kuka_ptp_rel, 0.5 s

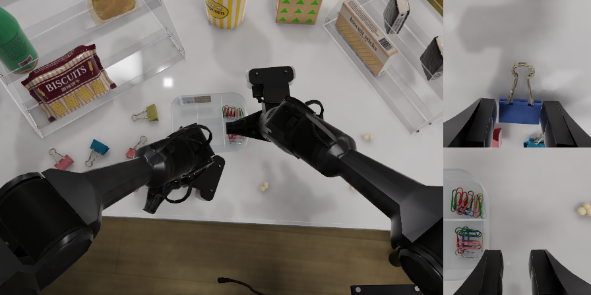R joints 38 105 -71 -22 37 50, 352 -67 82, 42 5 -91, 12 -99 0, 18. L joints -46 115 -68 24 61 46, 270 133 18, 11 33 -94, -95 32 0, 33. Camera 7 6 850, 36 1 -93, 4 -100 0

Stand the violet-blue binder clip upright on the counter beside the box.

R: GRIP(17.7)
L: PTP_REL {A1 0.05, A2 -0.24, A3 -0.07, A4 0.41, A5 0.17, A6 -0.18}
L: GRIP(26.0)
